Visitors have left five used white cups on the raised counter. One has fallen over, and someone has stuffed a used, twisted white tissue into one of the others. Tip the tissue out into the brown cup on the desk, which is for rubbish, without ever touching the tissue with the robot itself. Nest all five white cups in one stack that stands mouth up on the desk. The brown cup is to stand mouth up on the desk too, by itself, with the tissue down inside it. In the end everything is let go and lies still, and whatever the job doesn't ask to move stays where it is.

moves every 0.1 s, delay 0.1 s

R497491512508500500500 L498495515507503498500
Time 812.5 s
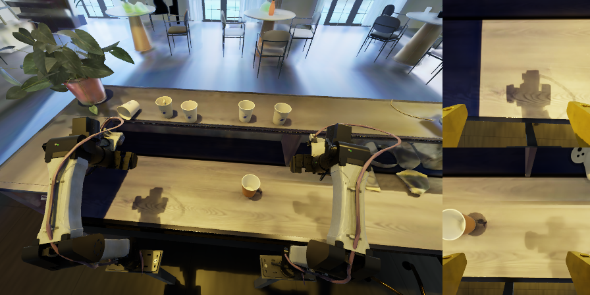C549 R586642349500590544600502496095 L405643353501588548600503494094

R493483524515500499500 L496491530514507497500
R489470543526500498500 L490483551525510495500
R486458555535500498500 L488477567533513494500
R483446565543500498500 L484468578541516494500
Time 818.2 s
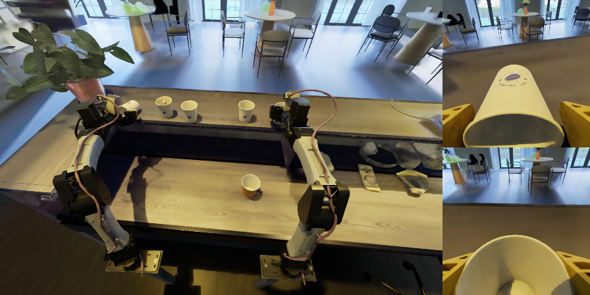C549 R572624420498526596600500502068 L391633426529519594595503470074

R506491495495502500500 L501501504499499500495
R502481491497501500506 L500485495499499500495
R497477487499500500500 L499468485500499500495
R498488489 L497470484499499500505
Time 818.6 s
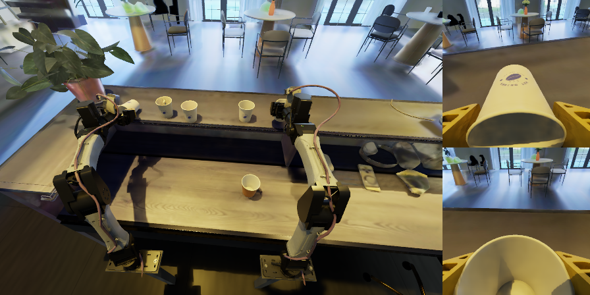C549 R572619420498526597600500502068 L391631426529519594595503470068

R501494491 L496478484498499500500
R501496492 L497487486
R501495493 L498491489
R501494493 L501490490
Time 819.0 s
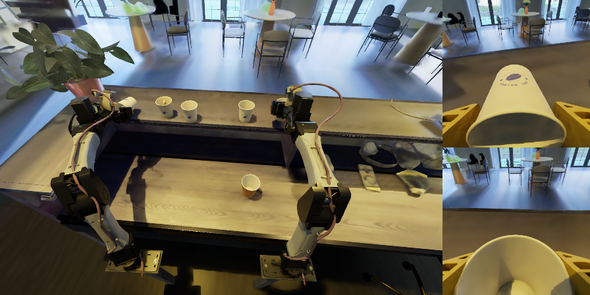C549 R572618419498527596600500502068 L389628424529520594595502470068

R501494493 L502488491
R501494493 L502487491
R501494493 L502486492
R501494493 L502486492
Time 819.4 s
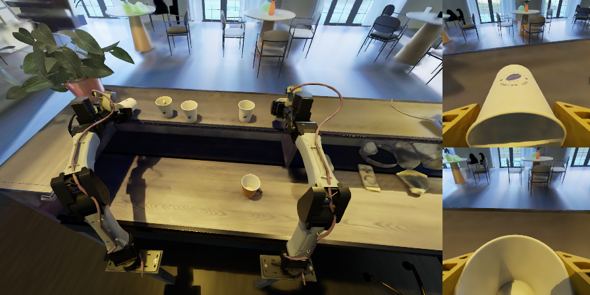C549 R572618419498527596600500502068 L389629424529522593595501470068

R501494493 L502486492
R501493494 L502486492
R501492494 L502486492
R501491495 L501486492
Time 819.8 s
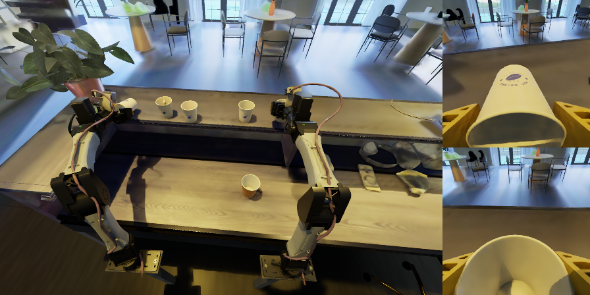C549 R572619419498529596600500502068 L390628424529522593595501470068

R501492495 L501488494
R501493496 L500492496
R500492496 L500495497
R501492496 L500496497
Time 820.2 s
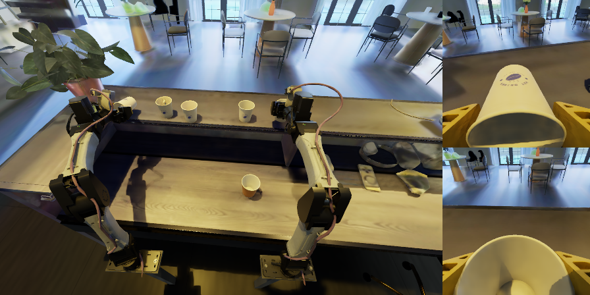C549 R573619418498529596600500502068 L390626422529521593595501470068

R501492496 L500496498
R500492496 L500496498
R500492496 L500495498
R501492496 L500496498
R500492496 L500496498
R500492496 L500496498
R500492496 L500496498
R500492496 L500496498
R500492496 L506501483494501501500
R500493496 L512507468487503500500
R500495498 L528513449481505503500
R500498499 L542519438477507505500
L551532437475508508500
